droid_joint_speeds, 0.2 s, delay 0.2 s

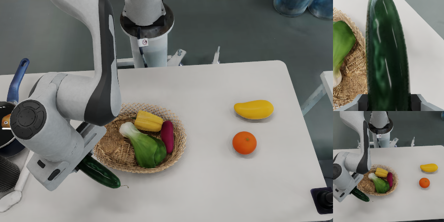R joints -18 43 4 -82 0 122 -19, 694 -168 155, -4 6 -100, 76 -65 -7, 41. Camera 932 50 874, -46 2 -89, 5 100 0

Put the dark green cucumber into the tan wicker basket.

[0.11, 0.01, -0.07, -0.30, 0.00, 0.39, 0.17, 0.54]
